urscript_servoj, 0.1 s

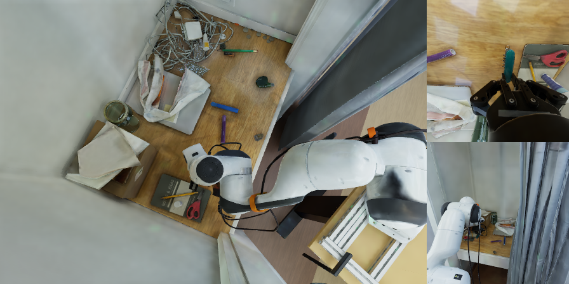R joints 25 45 10 -94 -17 148 21, 607 400 55, 18 6 -98, -41 91 -1, 22. Camera 498 421 1102, 13 -14 -98, -73 -68 0
servoj([0.4353, 0.7877, 0.1670, -1.6453, -0.3049, 2.5889, 0.3723])
rq_move(190)

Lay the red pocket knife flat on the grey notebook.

servoj([0.4322, 0.7330, 0.1803, -1.6889, -0.2796, 2.5644, 0.3814])
rq_move(254)
